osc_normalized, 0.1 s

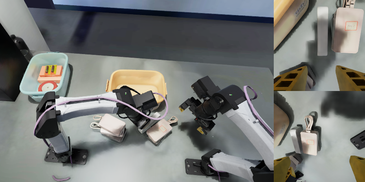R 151 -224 209, 13 17 -98, -69 -69 -21, 94. L 158 -5 147, 20 -24 -95, -68 -73 4, 44. Camera -177 5 863, 57 2 -82, 8 -100 3

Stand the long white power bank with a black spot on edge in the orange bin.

[0.000, 0.000, 0.000, 0.000, 0.000, 0.000, -1.00, 0.000, -0.014, -0.032, 0.008, -0.002, -0.006, 0.08]
